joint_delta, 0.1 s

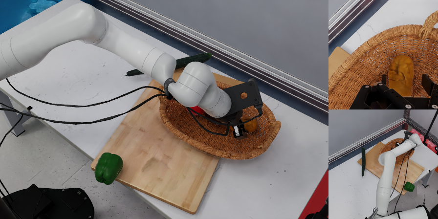R joints -151 -111 330 -49 -85 -71 46, 756 -232 83, 59 11 -80, -27 -91 -31, 69. Camera 214 -774 971, 29 59 -75, 90 -44 0

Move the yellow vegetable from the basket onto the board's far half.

R482496492519495506495501
